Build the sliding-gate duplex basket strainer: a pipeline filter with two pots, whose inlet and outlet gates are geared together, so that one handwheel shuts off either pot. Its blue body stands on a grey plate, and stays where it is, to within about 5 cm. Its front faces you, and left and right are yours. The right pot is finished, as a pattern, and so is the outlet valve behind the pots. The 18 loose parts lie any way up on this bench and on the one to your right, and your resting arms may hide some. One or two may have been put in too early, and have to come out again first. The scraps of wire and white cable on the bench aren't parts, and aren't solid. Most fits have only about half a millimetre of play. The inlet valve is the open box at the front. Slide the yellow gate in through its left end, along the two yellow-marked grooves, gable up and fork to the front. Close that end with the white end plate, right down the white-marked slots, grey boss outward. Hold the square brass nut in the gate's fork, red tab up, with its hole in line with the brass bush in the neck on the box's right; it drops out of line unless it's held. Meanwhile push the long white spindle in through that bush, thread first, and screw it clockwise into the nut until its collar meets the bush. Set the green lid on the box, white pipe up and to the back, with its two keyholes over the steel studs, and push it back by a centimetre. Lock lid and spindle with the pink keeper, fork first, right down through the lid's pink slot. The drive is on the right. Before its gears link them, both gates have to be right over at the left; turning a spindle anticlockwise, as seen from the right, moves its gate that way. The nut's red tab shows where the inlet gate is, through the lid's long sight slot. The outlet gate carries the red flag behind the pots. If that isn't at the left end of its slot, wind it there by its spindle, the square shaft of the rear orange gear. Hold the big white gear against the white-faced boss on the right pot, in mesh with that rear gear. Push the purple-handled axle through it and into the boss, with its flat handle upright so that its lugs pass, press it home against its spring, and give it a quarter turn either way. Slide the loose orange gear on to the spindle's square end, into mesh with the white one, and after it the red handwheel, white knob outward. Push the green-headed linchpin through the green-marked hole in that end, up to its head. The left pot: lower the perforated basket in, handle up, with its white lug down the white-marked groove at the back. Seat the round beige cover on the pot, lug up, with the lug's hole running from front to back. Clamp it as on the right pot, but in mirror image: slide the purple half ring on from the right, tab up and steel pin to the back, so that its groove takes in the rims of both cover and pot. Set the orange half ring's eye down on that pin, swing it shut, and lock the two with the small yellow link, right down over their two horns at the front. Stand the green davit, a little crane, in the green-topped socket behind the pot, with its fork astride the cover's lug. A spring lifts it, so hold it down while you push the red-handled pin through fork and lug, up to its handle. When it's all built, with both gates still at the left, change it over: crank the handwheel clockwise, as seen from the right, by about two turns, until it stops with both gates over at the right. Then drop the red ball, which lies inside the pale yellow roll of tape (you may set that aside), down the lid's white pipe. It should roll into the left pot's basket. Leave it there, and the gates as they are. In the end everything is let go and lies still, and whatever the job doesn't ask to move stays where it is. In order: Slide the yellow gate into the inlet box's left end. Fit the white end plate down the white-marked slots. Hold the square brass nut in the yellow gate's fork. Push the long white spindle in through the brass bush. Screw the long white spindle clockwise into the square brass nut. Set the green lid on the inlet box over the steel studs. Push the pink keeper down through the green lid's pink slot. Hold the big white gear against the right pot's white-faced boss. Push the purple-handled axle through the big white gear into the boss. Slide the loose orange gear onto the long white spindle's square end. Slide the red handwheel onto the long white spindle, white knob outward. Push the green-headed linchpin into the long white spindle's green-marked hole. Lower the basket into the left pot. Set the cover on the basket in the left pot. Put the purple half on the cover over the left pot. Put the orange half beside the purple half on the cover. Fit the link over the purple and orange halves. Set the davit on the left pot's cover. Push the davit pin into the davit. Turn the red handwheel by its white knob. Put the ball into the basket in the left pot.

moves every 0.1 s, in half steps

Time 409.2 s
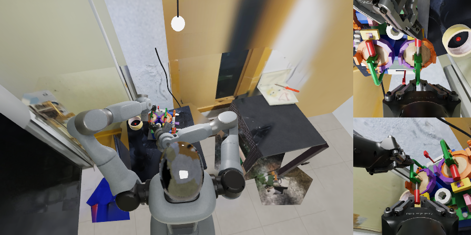C557 R448769416459554573576565495013e566722385 L450764440504587550400501506010e408645339

R504500516
R500500500500500500490
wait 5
R500500498
R504500498
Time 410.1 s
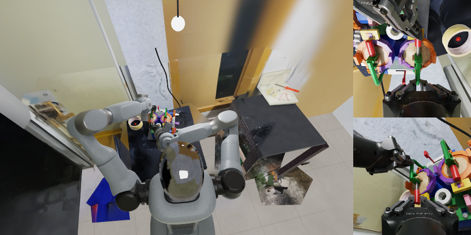C557 R448769416459554573576565495012e566720385 L450764440504587550400501506010e408645339

R506500497502502500490
R506502503
R503502508
R503502512
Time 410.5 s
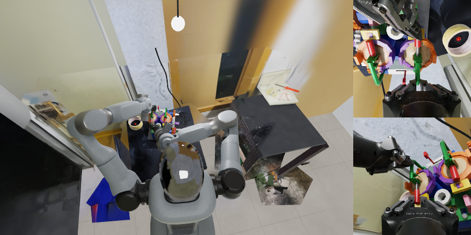C557 R448769416459554574576565495012e566720385 L450764440504587550400501506010e408645339

R504502514
R504502516e504492500
R504500514e504492500
R506500513
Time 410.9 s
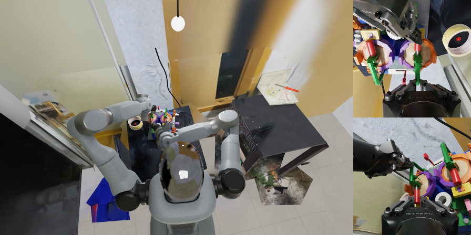C557 R448769418459554574576565495013e567719385 L450764440504587550400501506010e408645339

R504500516
R504500516
R504500514
R503500510
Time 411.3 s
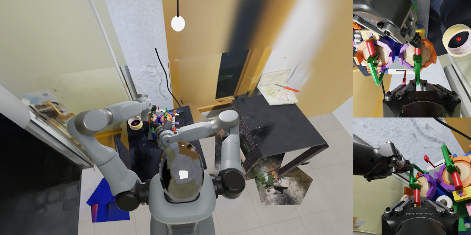C557 R448769420459554574576565495013e567719385 L450764440504587550400501506010e408645339

R503500510
R503500510
R503502510
R503502510
